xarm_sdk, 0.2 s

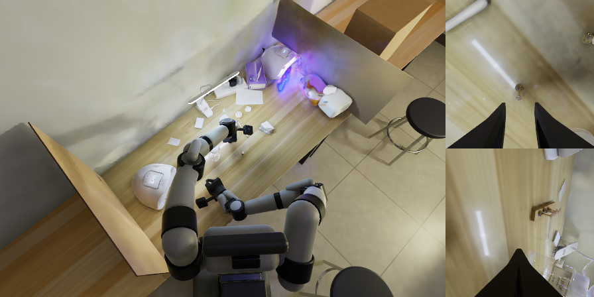R 322 103 48, 67 49 -55, 45 32 83, 0. L 537 -11 47, 5 -8 -100, -100 1 -5, 27. Camera -39 50 1174, 42 -2 -91, -4 -100 0
right.set_servo_cartesian([322.5, 102.9, 47.6, 123.5, -0.2, 126.2])
right.set_gripper_position(0)
left.set_servo_cartesian([536.7, -10.7, 46.7, -176.8, -4.7, -90.7])
left.set_gripper_position(258)

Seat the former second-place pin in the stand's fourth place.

right.set_servo_cartesian([322.3, 103.0, 47.5, 123.6, -0.2, 126.2])
left.set_servo_cartesian([539.1, -12.8, 35.9, -176.9, -4.7, -90.9])
left.set_gripper_position(267)
